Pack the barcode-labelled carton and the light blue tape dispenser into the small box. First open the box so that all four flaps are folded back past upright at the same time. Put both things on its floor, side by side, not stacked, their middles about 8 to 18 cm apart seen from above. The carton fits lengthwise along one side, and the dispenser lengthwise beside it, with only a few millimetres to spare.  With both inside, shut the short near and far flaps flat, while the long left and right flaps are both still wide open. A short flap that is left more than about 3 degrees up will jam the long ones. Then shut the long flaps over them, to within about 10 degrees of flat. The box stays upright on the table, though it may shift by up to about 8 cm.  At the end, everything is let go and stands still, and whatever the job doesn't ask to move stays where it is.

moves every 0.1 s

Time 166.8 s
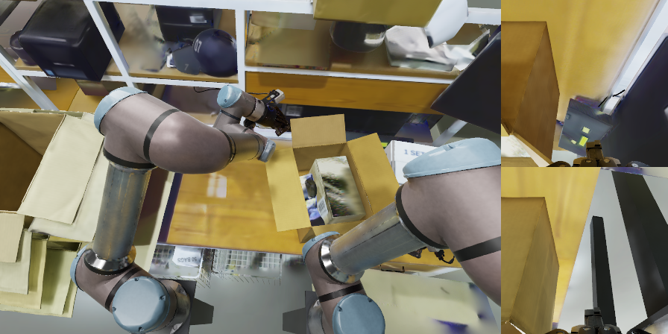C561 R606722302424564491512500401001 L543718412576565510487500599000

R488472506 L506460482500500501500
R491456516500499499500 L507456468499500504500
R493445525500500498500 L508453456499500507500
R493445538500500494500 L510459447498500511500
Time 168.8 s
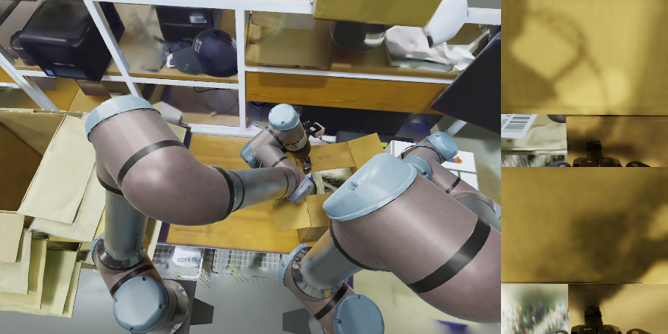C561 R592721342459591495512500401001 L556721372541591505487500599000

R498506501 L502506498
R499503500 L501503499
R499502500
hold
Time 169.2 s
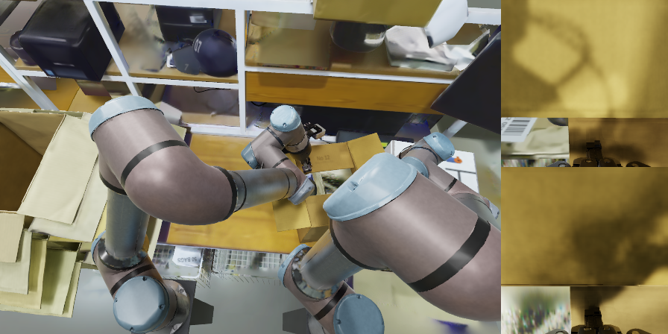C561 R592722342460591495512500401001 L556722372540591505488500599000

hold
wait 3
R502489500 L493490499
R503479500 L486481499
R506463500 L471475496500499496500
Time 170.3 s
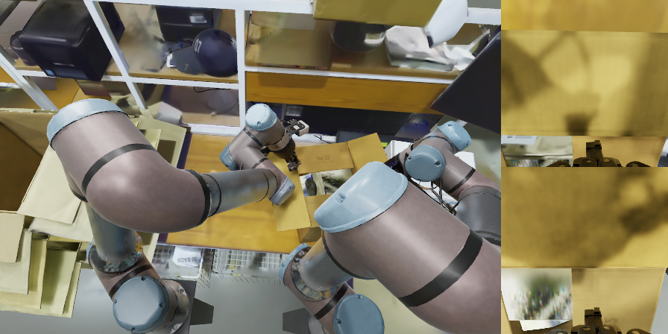C561 R595709342458591494513499401001 L542715370550586506487500599000

R550470493499500511500 L402482482504500470500
R566475491499500515500 L408486483504500472500
R578479488498500518500 L417489484504500475500
R580484488498500518500 L435502487503500480500
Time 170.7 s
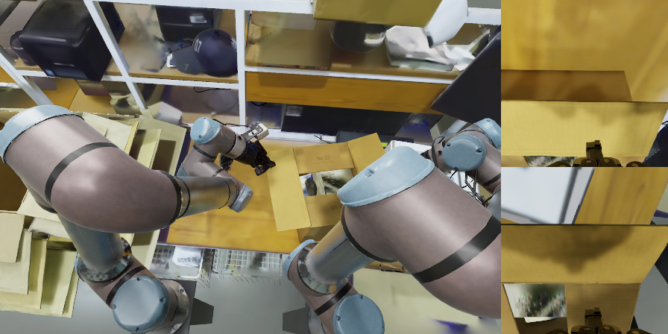C561 R609703340448585493513499401001 L520711366569572509487500599000

R578488489499500517500 L450513489502500485500
R569500491499500514500 L466536492501500490500
R562512495499500510500 L478552495500500494500
R551521498500500506500 L486558496500500497500
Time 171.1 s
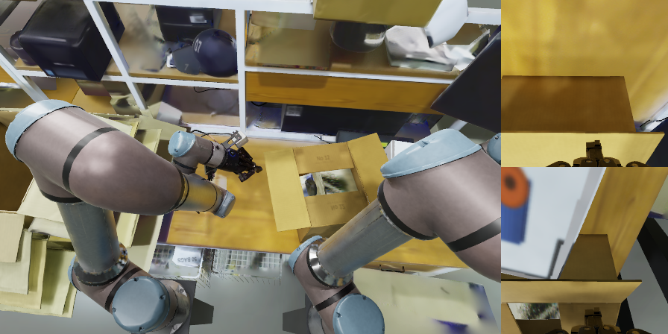C561 R626702338438578492513500401001 L511718364576565510487500599000

R543527500500500504500 L492558497
R530522501 L495544498
R520515501 L497529498
R512509500 L498516499
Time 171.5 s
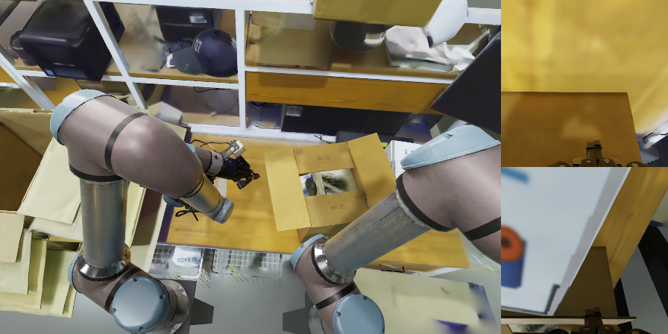C561 R633707338436576491513500401001 L510729364576564510487500599000

R506504500 L498508499
R504502500 L499504499
R503501500 L499502499
hold
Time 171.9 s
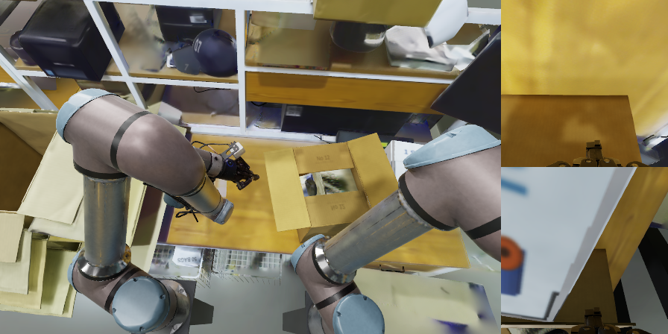C561 R635708338436576492513500401001 L509731364576564510487500599000

hold
hold
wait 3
R497506495 L510504502
R496513490 L520508503
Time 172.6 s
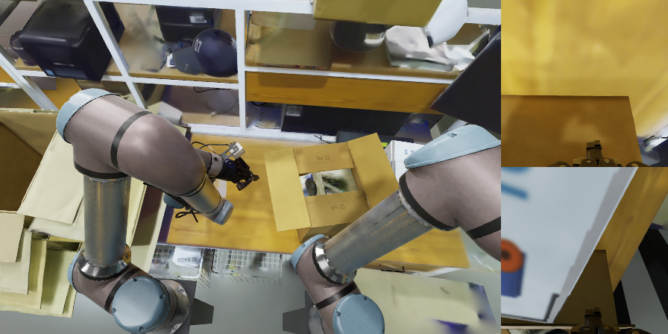C561 R635709338436576492513500401001 L510731364576564510487500599000

R492521487 L529512504
R489526485 L535514505
R485525487 L530505504
R482523490 L523494503
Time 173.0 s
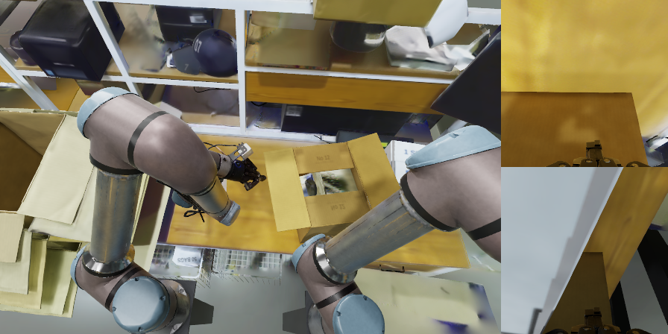C561 R633714335436576492513500401001 L517733365576564510487500599000

R482510493500500498500 L515480502
R482498495500500496500 L509470501
R481484497500500495500 L506461501
R479474498501500494500 L505457501
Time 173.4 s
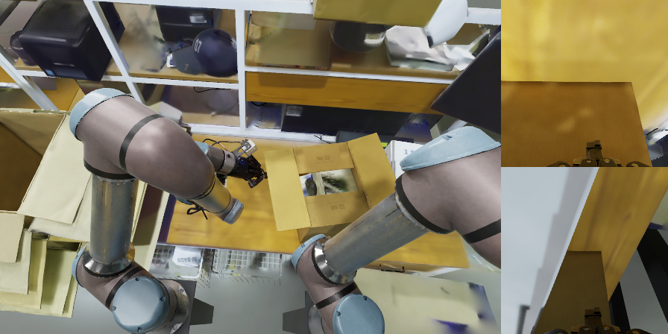C561 R629716334437577492513500401001 L519729365576564510487500599000

R472465498501500494500 L511450502500500504500
R464458497501500494500 L518443502499500507500
R454457497501500494500 L529438504499500510500
R446458498501500493500 L538434504499500512500
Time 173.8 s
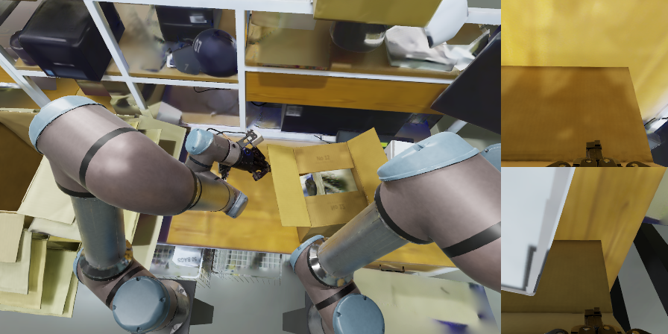C561 R621706333442581492513500401001 L523715366573568509487501599000

R438467499501500493500 L549439505499500513500
R433475500501500493500 L558444506499500513500
R430489502501500494500 L566458507499500514500
R429500503501500494500 L573470508499500514500
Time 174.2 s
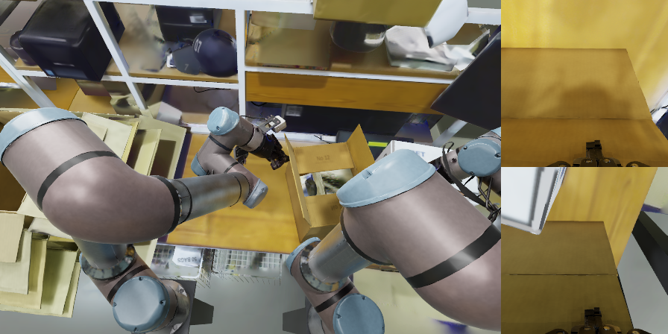C561 R608699333446584493513500401001 L534703367566575508487501599000

R431514505501500494500 L576489508499500514500
R433524507501500494500 L577503508499500514500
R442533509501500494500 L572522507499500514500
R449538510500500494500 L567535507499500513500
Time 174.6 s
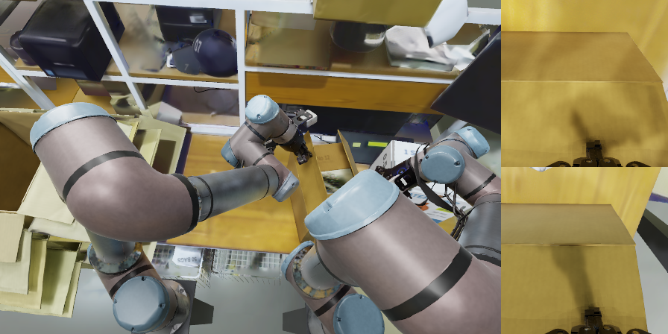C561 R591704334451587494513500401001 L554702370556583507487500599000

R460538511500500495500 L554541505499500512500
R469537511500500496500 L543544504499500511500
R477534511501500496500 L531542503499500510500
R482532511501500497500 L523540502499500509500
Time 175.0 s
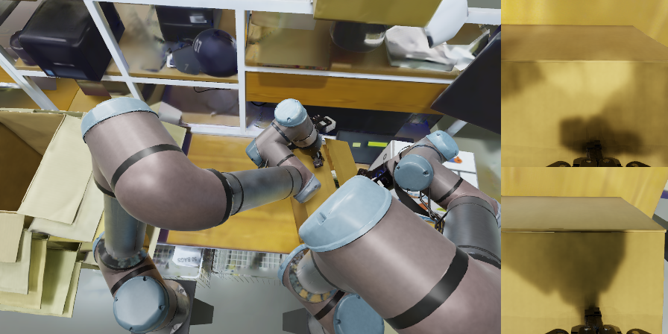C561 R583712337455589494513500401001 L564710371548587506487500599000

R487524508 L515530502499500506500
R491516505 L509520501499500504500
R494509503 L505512501
R496505501 L503506500
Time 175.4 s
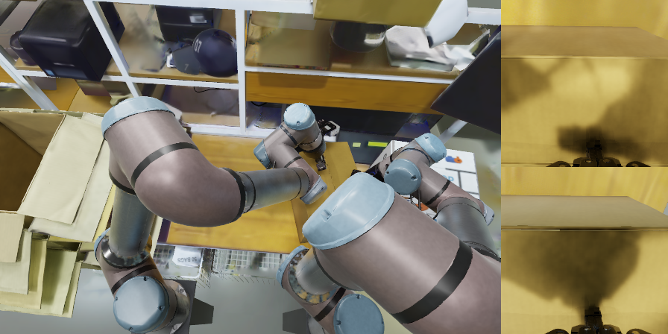C561 R581717339457590495513500401001 L568717371544590506487500599000

R497503500 L502503500
R498502500 L501502500
hold
hold
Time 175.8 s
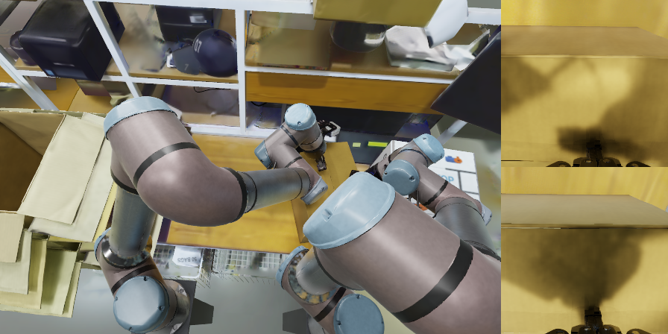C561 R580718339456590495513500401001 L568718371544590505487500599000

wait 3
R505488500 L496489499
R509478501 L492478499
R521460503500500500514 L480460498500500500514
R532447505500500499512 L469446498500500500512
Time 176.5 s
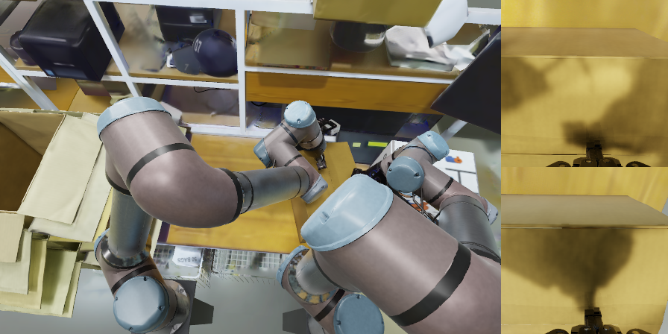C561 R581715339456590494513500401001 L567715371543590505487500599000

R541442508500500499530 L458441498500500500530
R548440509500500499530 L451440498500500500530
R552441510500500500540 L447442498500500500538
R555443511500500500536 L444444498500500500537
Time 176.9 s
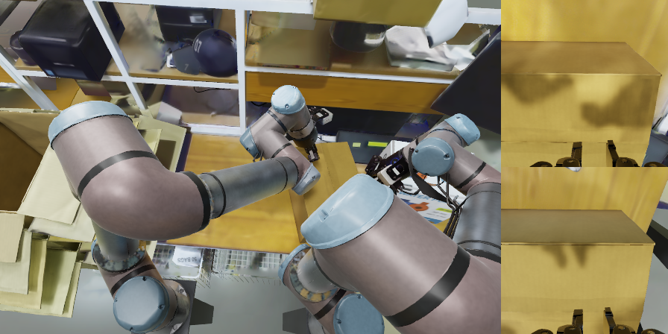C561 R592700341456590494513500401026 L556700371543590505487500599028

R556445511500500500540 L443445497500500500540
R556446511500500500538 L443445497500500500538
R551451510500500500540 L448450497500500500536
R546456508500500500531 L453455498500500500530
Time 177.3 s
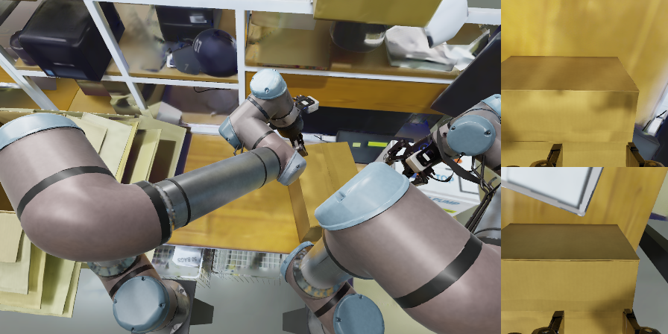C561 R604688344456590494513500401056 L544688370543590505487500599062

R533468506500500500524 L466468498500500500517
R522479503500500499515 L477480499500500499512
R513488502500500499505 L487489499
R507494501 L493494499
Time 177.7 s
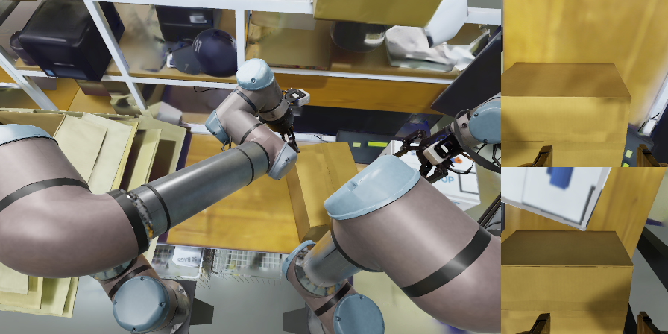C561 R611681345456590494513500401080 L537681370543590505487500599080

R504497500 L496497499
R502499500 L498498499
hold
hold
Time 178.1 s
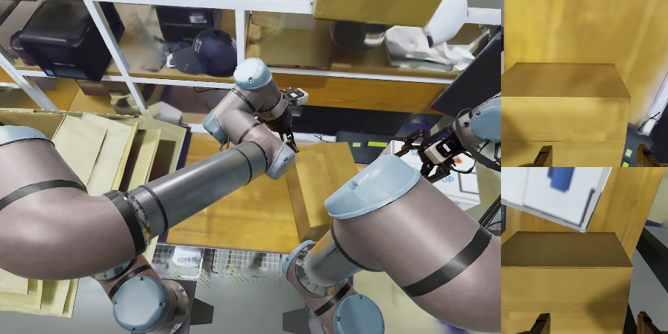C561 R612680345457590494513500401080 L536680370544590505487500599080

hold
hold
hold
hold
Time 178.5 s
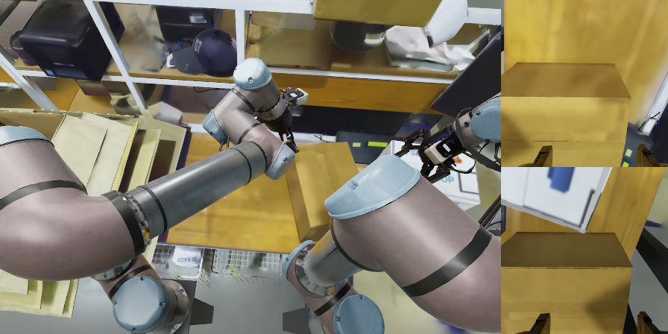C561 R612680345457590494513500401080 L536680370544590505487500599080

hold
hold
hold
hold
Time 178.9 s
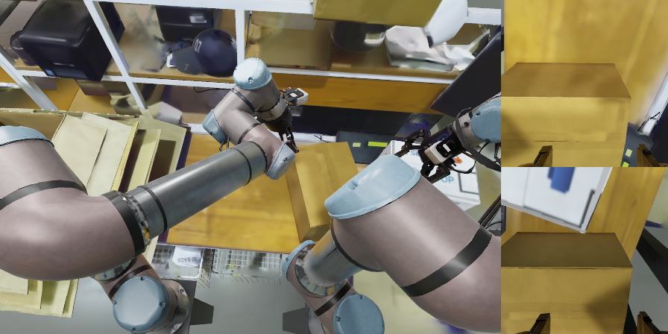C561 R612680345457590494513500401080 L536680370544590505487500599080

hold
hold
hold
hold
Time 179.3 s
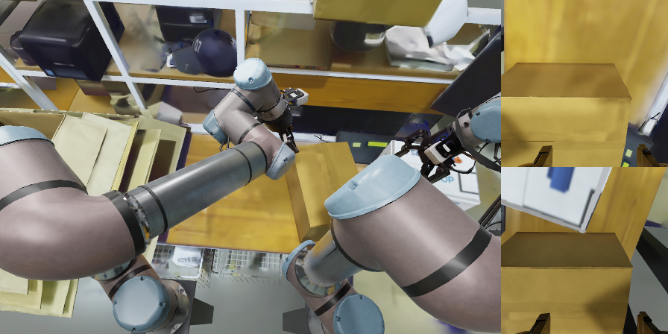C561 R612680345457590494513500401080 L536680370544590505487500599080

done
